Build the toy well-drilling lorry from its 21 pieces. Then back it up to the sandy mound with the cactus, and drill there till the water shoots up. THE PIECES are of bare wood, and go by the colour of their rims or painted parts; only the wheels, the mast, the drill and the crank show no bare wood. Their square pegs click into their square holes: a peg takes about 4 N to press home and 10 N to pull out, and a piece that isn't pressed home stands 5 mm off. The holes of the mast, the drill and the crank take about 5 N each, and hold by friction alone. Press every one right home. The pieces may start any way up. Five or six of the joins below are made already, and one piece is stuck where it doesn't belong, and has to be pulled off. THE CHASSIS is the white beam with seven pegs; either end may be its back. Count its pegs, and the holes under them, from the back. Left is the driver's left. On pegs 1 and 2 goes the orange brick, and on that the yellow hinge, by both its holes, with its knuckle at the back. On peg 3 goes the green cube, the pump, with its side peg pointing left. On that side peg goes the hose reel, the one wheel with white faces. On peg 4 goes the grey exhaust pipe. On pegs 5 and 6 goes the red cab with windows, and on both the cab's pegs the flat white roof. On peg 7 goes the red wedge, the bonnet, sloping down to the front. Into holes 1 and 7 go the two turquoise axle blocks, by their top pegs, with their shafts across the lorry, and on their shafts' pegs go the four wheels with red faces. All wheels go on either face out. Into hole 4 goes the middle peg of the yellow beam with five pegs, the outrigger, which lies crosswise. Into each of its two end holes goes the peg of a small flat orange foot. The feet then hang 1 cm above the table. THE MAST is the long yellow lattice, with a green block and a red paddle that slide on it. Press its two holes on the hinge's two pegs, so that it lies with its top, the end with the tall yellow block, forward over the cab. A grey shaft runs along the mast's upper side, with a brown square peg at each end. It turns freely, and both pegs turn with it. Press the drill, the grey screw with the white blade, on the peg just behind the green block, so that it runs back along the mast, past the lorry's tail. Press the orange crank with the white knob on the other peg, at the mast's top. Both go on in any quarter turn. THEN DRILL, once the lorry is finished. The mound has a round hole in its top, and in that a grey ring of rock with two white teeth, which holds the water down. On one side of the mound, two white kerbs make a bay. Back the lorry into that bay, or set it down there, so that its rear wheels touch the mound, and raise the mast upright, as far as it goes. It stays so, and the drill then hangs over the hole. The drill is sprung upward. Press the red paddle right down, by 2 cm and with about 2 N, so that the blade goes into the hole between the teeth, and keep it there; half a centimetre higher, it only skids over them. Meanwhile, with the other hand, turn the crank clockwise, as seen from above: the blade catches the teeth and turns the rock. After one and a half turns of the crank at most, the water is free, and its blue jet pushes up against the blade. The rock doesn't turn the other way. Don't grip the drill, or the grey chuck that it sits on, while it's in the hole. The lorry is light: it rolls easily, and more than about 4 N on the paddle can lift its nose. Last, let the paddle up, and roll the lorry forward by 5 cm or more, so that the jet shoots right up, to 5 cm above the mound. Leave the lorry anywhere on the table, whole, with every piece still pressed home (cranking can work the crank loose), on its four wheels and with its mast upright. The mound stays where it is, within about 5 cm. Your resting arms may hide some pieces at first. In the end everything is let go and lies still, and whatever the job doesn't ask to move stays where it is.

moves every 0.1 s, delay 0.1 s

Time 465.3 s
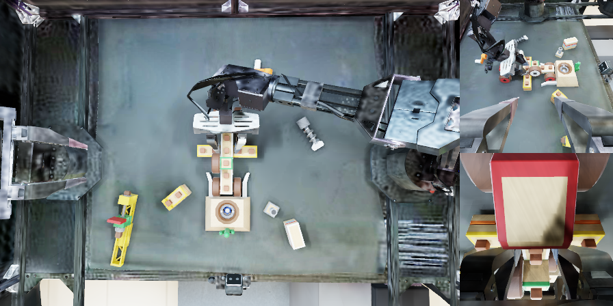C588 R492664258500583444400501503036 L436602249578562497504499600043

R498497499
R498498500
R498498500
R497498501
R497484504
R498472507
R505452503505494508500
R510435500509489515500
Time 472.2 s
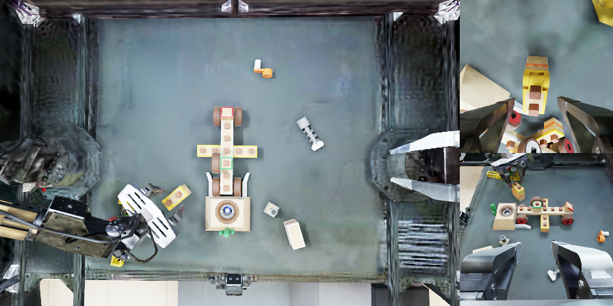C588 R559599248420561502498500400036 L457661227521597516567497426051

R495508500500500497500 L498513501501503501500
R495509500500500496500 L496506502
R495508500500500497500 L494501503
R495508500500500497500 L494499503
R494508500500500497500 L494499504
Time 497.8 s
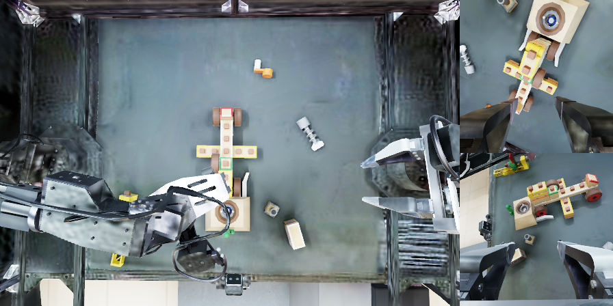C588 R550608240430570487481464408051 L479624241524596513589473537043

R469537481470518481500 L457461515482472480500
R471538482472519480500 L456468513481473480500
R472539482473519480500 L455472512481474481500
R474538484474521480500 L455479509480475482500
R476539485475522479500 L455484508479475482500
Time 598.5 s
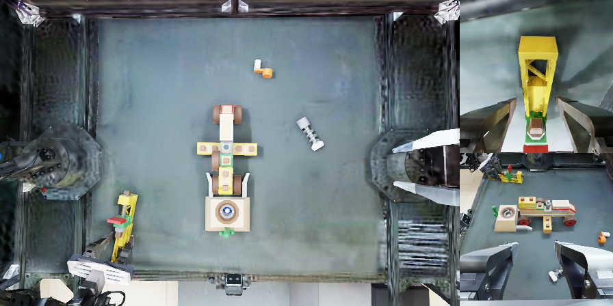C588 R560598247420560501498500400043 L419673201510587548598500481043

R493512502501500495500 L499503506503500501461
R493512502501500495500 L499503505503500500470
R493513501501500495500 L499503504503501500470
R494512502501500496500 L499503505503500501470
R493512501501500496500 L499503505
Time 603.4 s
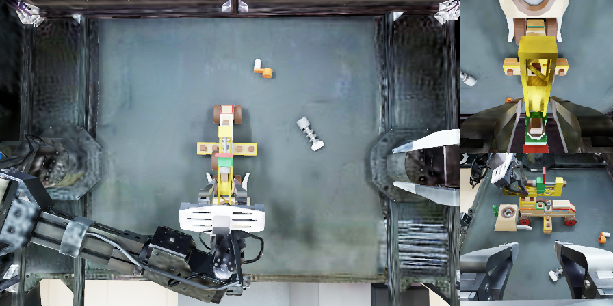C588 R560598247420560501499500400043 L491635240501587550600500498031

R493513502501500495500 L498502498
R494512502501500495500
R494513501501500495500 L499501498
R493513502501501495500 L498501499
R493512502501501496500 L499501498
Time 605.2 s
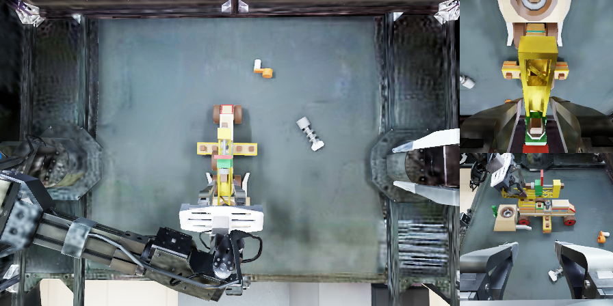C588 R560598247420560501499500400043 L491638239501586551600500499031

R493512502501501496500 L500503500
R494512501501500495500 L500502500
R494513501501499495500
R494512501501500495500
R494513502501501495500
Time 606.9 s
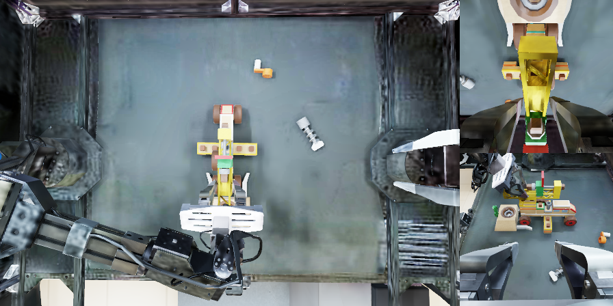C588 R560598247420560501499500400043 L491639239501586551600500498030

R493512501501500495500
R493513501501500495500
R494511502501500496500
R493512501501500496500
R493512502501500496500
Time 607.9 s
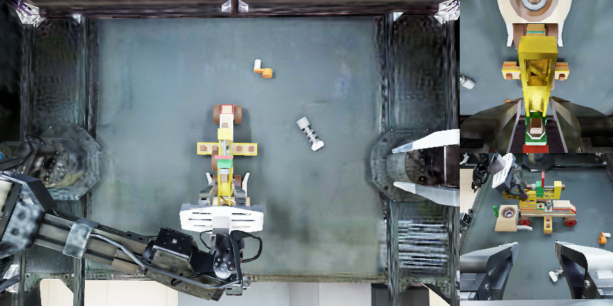C588 R560598247420560501499500400043 L491639239501586551600500499030

R494513501501500495500 L500505501
R494512501501500495500 L500505501
R493512501501500495500 L500504501
R493512501501500495500 L500505501
R493512501501500496500 L499507500
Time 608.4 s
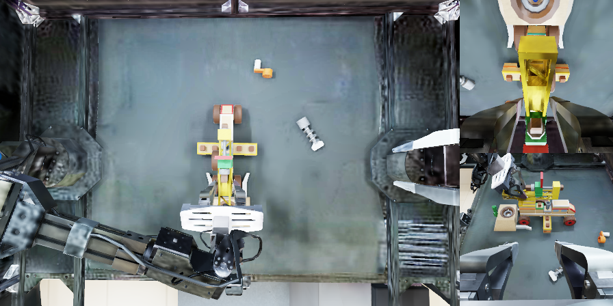C588 R560598247420560501498500400043 L491640239502586551600499499030

R493512501501500495500 L499506500498500501490
R493512501501500496500 L498507498
R493512500501500495500 L498507499
R494512501501500495500 L497506498
R494513500501499495500 L498506499
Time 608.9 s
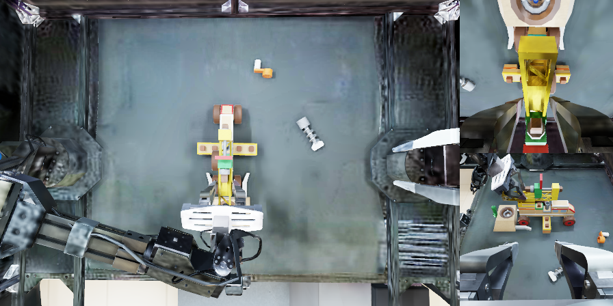C588 R560598248420560501498500400043 L491641239502586550600498499030

R493512501501500496500 L498506499
R493512502501500495500 L498506499
R493513502501500495500 L498506498
R494513502501500495500 L498505498
R493512502501500496500 L498505498
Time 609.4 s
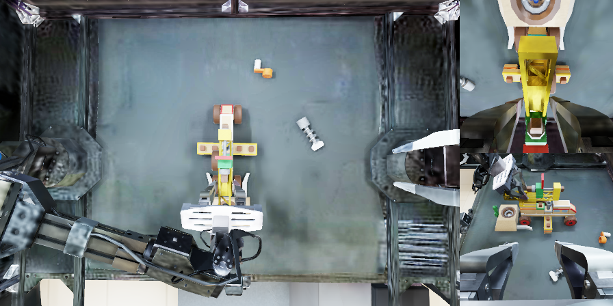C588 R560598247420560501499499400043 L491641239502586550600498499030

R493512502501500495500 L498506499
R493512502501501496500 L498505499
R494513502501501495500 L498505498
R494512501501500495500 L498506499
R493512501501500495500 L498505499
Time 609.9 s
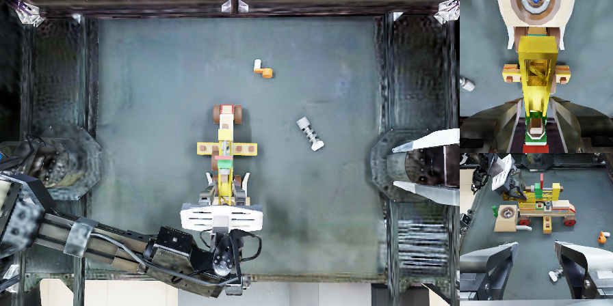C588 R560598247420560501498499400043 L491641239502586550600498499030

R494512501501500495500 L498506498
R493512502501500495500 L498505499
R493512501501500495500 L496509496497499503490
R493512502501500496500 L495513494497499504490
R493512501501500496500 L493518493496499505490
R493513502501500495500 L492520491496499505490
R494513501501500495500 L491522492496499506490
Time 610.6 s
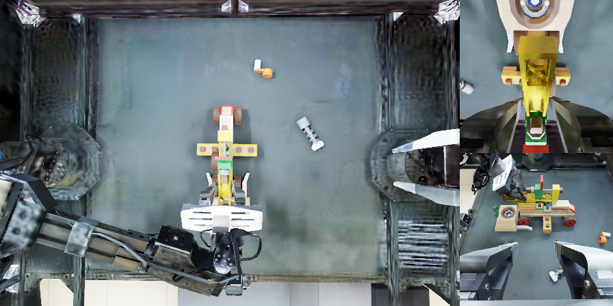C588 R560598247420560501499499400043 L491642238502587549600499499030

R494513501501500495500 L490524491496499506490
R494513501501500495500 L488527489495499507490
R494512501501500495500 L487530488494499508490
R493512501501500495500 L485529487495499508490
R494513501501500495500 L483529486496499509490
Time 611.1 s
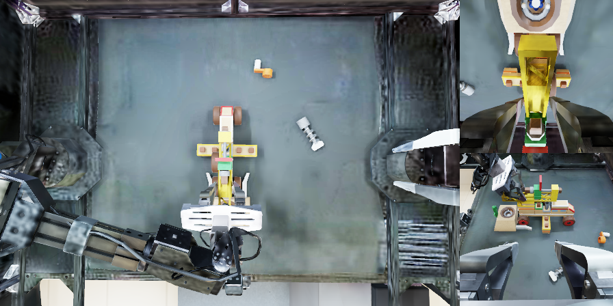C588 R560598247420560501499500400043 L491642238502588547600498499031

R493512501501500495500 L487528486496499509490
R493512501501500495500 L490529487496499509490
R494512501501500496500 L487528488496499509490
R493512501500500495500 L484529491496499509490
R494512501501500495500 L487528491497499509490
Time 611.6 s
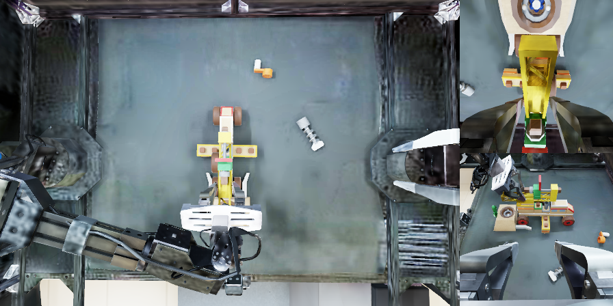C588 R560598247420560501499500400043 L491642238503589546600497499031

R494512501501500495500 L491529491497499509490
R494513501501500495500 L489528490497499509490
R493512501501500496500 L487528489497499509490
R493512501501500496500 L492518494500500506490
R493512501501500496500 L497509500502500504490
R494513501501500495500 L499503503504500502490
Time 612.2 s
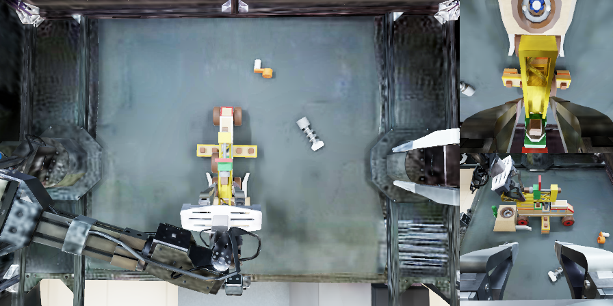C588 R560598248420560501499500400043 L491643238503589546600497499031

R494512500500500495500 L501496505505501501490
R494513500500500495500 L500498505503500501490
R494512501501500495500 L500498504
R494513501501500495500 L500499503
R493512501500500495500 L500499503
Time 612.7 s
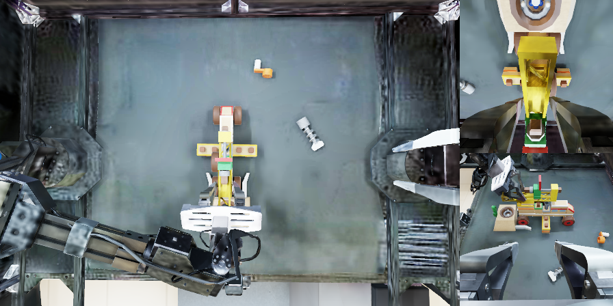C588 R560598248420560501498500400043 L491642238503587549600498499031

R493512500500500496500 L500499503
R493512501501500496500 L500499502
R493512501501500496500
R494512501501500495500 L500499502
R494512501501500495500
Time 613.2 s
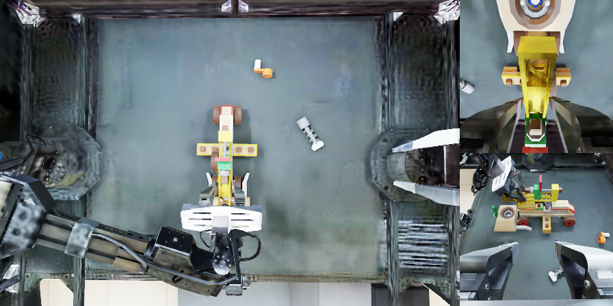C588 R560598248420560501499500400043 L491642238502587550600498499031

R494513501501500495500
R493513501501500495500
R494512501501500495500
R493512501501500496500
R493512501500500496500 L500500500
R494513500500500495500 L500500500
R494512501501500495500 L500500500500500500514
R494512501501500496500 L500500501501500500514
R494513501501500495500 L500500501500500500512
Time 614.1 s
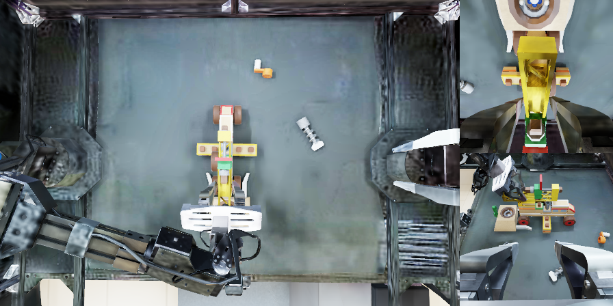C588 R560598247420560501499500400043 L490642238501587550600499499036

R494512501501500495500 L503499501
R494512501501500495500 L502490496
R493512500501500495500 L502478492
R493512500500500496500 L501461495491500501460
R493512500501500495500 L501449498482499503460
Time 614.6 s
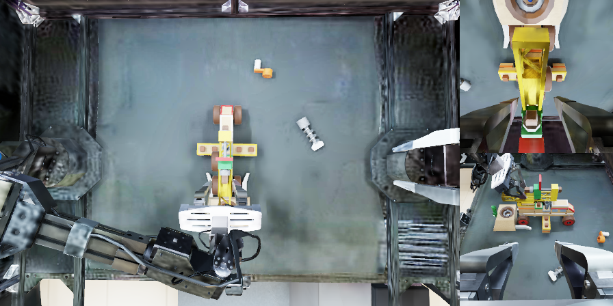C588 R560598248420560501498500400043 L489639238499587550600502499036

R493512501501500496500 L501454505473499501471
R493512501501500495500 L502461511468499497491
R494513502501500495500 L504475508469499493500
R494513501501500495500 L507486502472499492500
R494513502501500495500 L506497497482500492500
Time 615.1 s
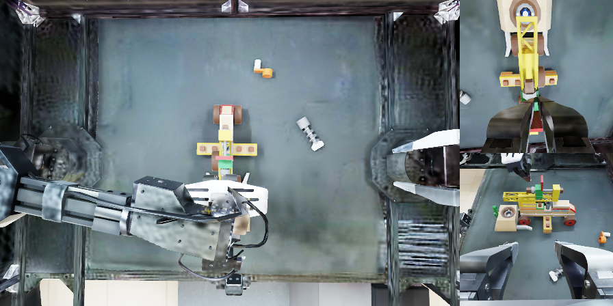C588 R560598247420560501499499400043 L489626241494599514600506498000

R493512502501500495500 L503506494489500494500
R493512502501500496500 L502505494495500496500
R493512502501500496500 L501499495497500497500
R494512502501500495500 L501495496498500497500
R494513502501500495500 L501495497499500497500
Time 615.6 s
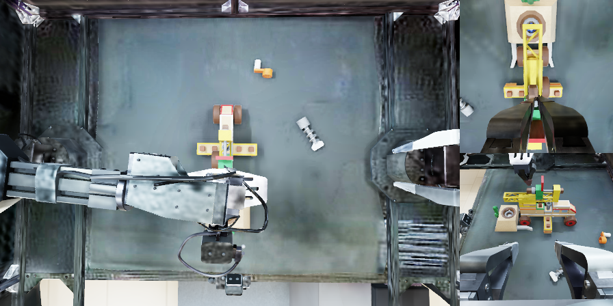C588 R560598247420560500499499400043 L490629241497600502600503497000

R494513502502500495500 L501495497499500497500
R494512502502500495500 L502494497499500496500
R493512501501500496500 L502494498499500497500
R493513501501500495500 L502494498499500497500
R493512501500500495500 L502493498499500497500
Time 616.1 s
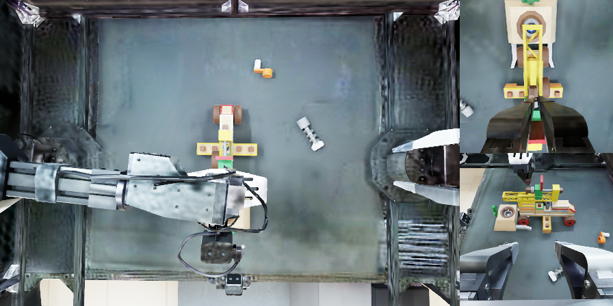C588 R560598247420560501499500400043 L490629241498600501600502497000

R494512501500500495500 L502494498499499497500
R494513501501500495500 L502493498499499496500
R494513501501500495500 L502494498499499497500
R493512501501500495500 L502494498499500497500
R493512501501500496500 L502494498499500497500
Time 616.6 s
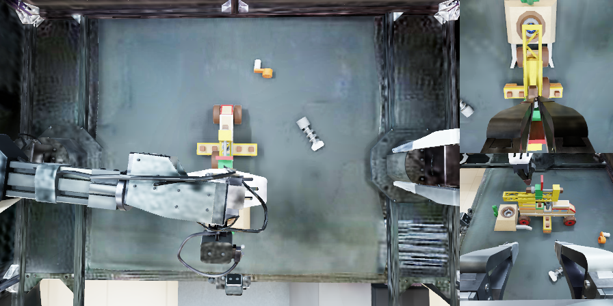C588 R560598247420560501499500400043 L490629241498600501600503497000

R494512502501501496500 L502494497499500497500
R493512501501500496500 L502498497498499496500
R494513500501500495500 L503502497498499495500
R493512501501500495500 L502505497498499495500
R494513500501500495500 L503505497498499495500
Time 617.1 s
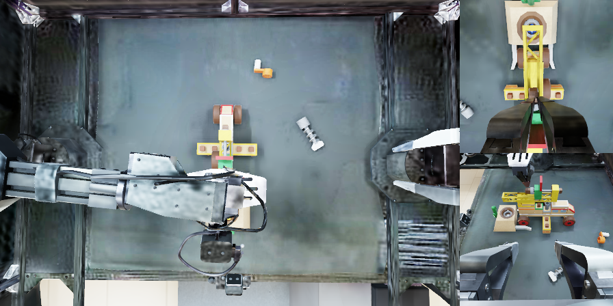C588 R560598248420560501498500400043 L490631240499600501600501497000

R494512501501500495500 L502506498499499497500
R494513501501500495500 L501508498499499499500
R494513501501500495500 L499511498499499501500
R493512501501500495500 L499515497499499502500
R493512501501500496500 L499514499
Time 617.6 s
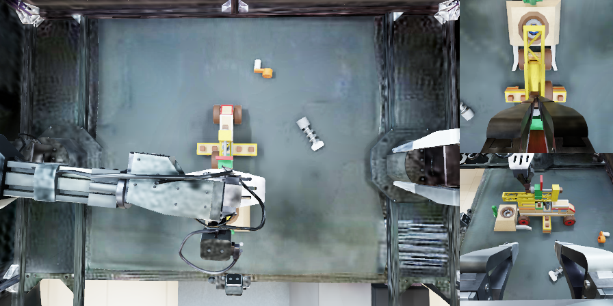C588 R560598247420560501498500400043 L490633240500600500600500497000

R494512501501499496500 L498513499
R494513501501500495500 L498514497
R494513502501501495500 L498513495
R494512502501500495500 L500513498
R493512501501500495500 L503513499
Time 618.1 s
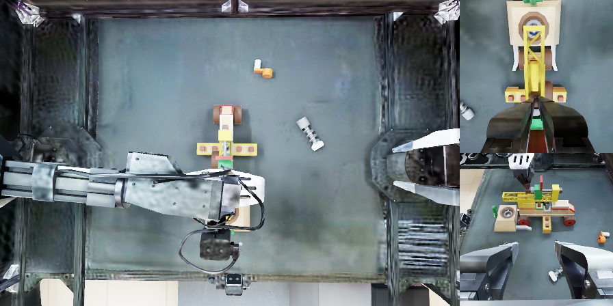C588 R560598247420560501498500400043 L490633240501600500600499497000

R494512502501500495500 L502513498
R494511502501500496500 L501513495
R493512502501500495500 L501504496499499500500
R493512502501500496500 L501496498499499498500
R493512502501500496500 L501497498
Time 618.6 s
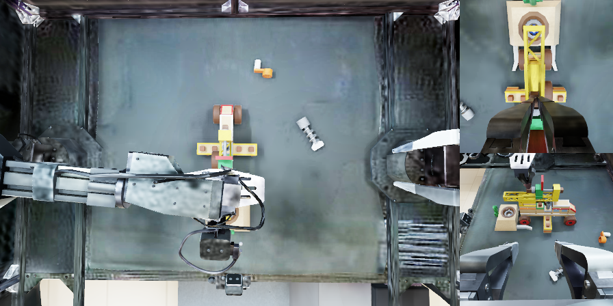C588 R560598247420560501499499400043 L490633240501600500600499497000

R493512502501500496500 L502498498
R494512502501500495500 L502498498
R494512502501501495500 L501499498
R494512502501501495500 L502498498
R494512502502500496500 L502498499
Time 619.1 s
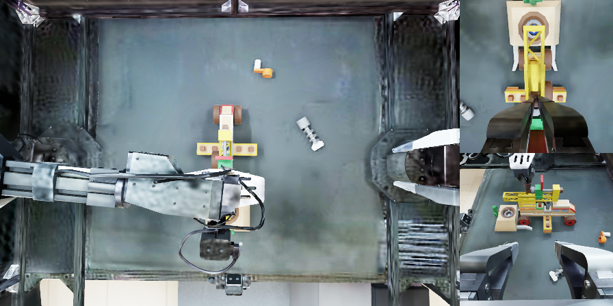C588 R560598247420560501498499400043 L490633240501600500600499497000

R493512501502500496500 L502499498
R494513501501500495500 L502498498
R494512500501499495500 L502499498
R494512502501500495500 L502498498
R493512503501500496500 L501498497
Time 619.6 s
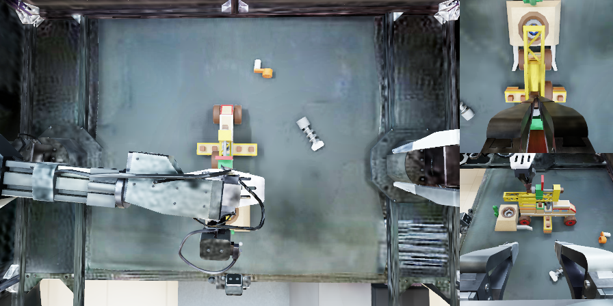C588 R560598247420560501499499400043 L490633240501600500600499497000

R493512502501500496500 L502499498
R493512502501501496500 L501498498
R494513502501500495500 L501499498
R494513500501500495500 L501499498
R494513502501500495500 L501499497
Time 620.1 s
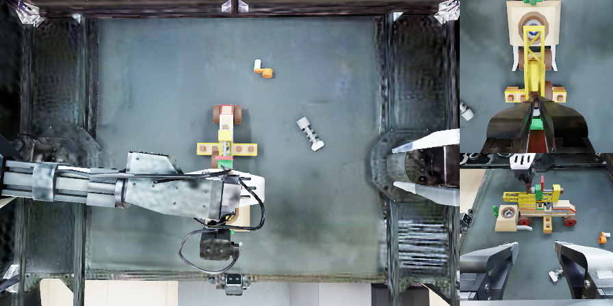C588 R560598247420560501499499400043 L490633240501600500600499497000

R494512501501500495500 L501499498
R494513501501500495500 L501499498
R493512502501500496500 L502498498
R493512501501500496500 L502498498
R493512501501500496500 L501499498
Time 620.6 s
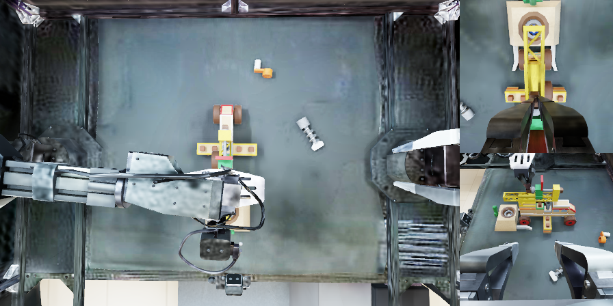C588 R560598247420560501499499400043 L490633240501600500600499497000

R494513501501500495500 L501498498
R494514501501500495500 L501499498
R494513501501500495500 L501499498
R489503504501501494511 L500487498500500500500
R484495508502502492511 L500476500
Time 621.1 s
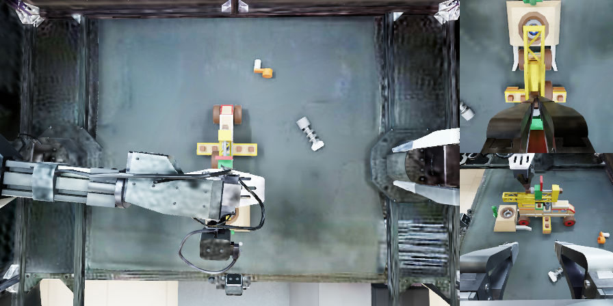C588 R560598248420560501498500400045 L490633240500600500600500497000

R469492517505503485506 L492458502499491494500
R457494524506504479500 L484447504498482488500
R447503532507505474500 L474442507496474482500
R444509536506505473500 L466447510494470480500
R443516540505505473500 L462458510492469480500
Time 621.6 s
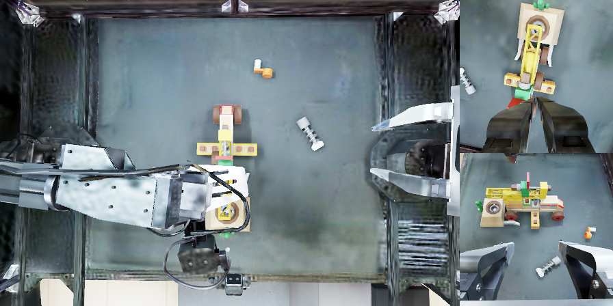C588 R546593255435576508495506400053 L483615242512599499597489520000

R443522543504504473500 L461465509491469480500
R445530548503504474500 L460471508489470481500
R448535550502504474500 L459476508488470481500
R454544553501504474500 L459482508486471481500
R457548553500503475500 L459487507484472481500
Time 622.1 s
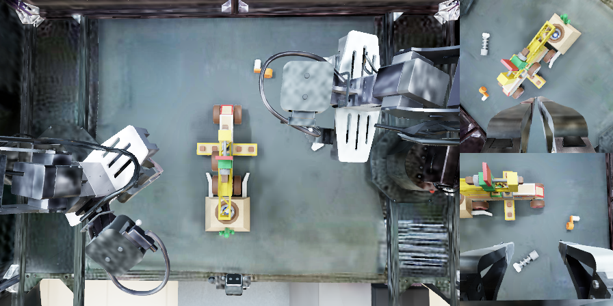C588 R524601274468594514493512401053 L464601246540592497570472565000

R464554553499503475500 L461493506483473481500
R470558553498503476500 L462497505482473481500
R478562552497504477500 L465503504481475482500
R484565551496504478500 L467506504480477483500
R492568548495503479500 L474509503482481486500
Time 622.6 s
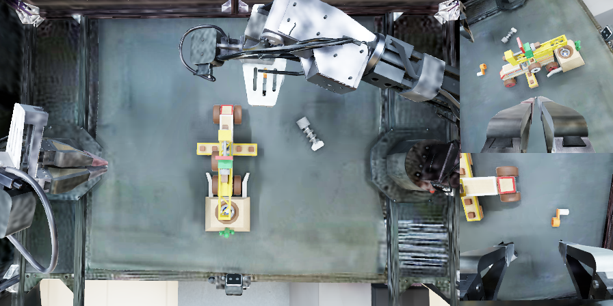C588 R510624295503599511492511401053 L445598248565576496528480594000

R497569545494503479500 L480510503483483487500
R504568542494503480500 L488510502487488490500
R509568539493503481500 L493510501490491493500
R512562532494503485500 L499507501494495497500
R513555526495503487500 L504505500498498499500
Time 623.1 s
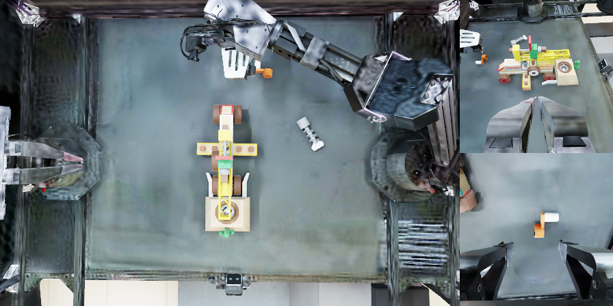C588 R509652313531595499490503401053 L435600250578562497506498600000

R512542516497501492500 L506504500
R509533508499500495500 L507504500
R505519503 L506504499
R506512501 L507503499
R505506499 L507503499
